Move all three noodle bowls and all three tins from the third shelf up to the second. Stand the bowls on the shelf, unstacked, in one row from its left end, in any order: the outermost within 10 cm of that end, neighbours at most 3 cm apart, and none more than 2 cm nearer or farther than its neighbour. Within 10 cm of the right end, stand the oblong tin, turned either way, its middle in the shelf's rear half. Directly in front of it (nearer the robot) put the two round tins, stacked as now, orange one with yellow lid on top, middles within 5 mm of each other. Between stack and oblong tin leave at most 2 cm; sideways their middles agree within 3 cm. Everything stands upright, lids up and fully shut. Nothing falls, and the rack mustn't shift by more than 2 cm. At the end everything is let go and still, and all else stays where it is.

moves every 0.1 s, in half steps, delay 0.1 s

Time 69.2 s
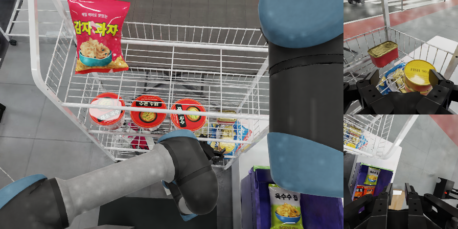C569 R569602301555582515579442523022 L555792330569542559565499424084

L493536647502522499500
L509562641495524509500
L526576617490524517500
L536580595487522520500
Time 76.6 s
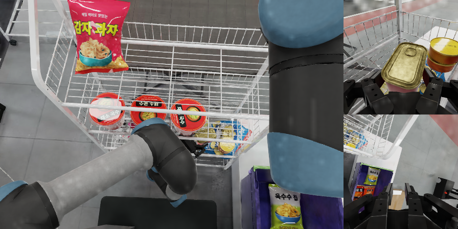C569 R569602301555582515579442523022 L537800333572547552558500419064

L529402359498516505490
L557378358497518503490
L574360358497520503490
L575336375497518503490
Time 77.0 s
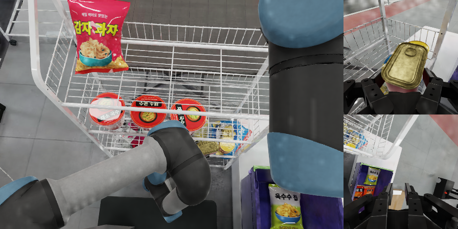C569 R569602301555582515579442523022 L539790316574549547553500415064

L570320390499514503490
L556302415499508503490
L545290434
L532294457500496500490
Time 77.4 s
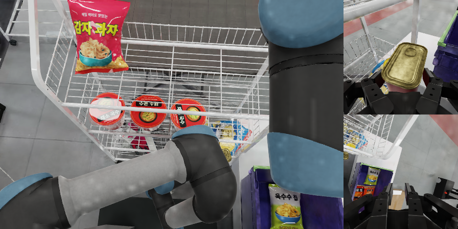C569 R569602301555582515579442523022 L548770303576550542548500412064

L523302471499492498490
L518326497499484498490
L515346516501478497490
L517382547500470500490
